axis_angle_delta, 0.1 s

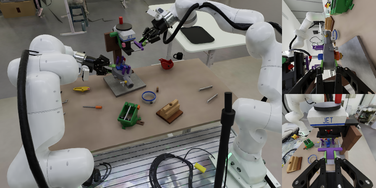R 626 -75 281, -20 84 -51, 97 23 0, 28. L 599 111 154, -31 -91 -28, 14 25 -96, 41. Camera -397 231 834, 72 -21 -66, -28 -96 0

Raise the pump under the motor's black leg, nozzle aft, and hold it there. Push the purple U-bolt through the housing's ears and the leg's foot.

right rotation: 0.11 -0.38 -0.92 0.1; gripper: 0.0
left position: 0.7 -1.1 0.1; rotation: -0.87 0.48 0.08 6.5; gripper: 0.1
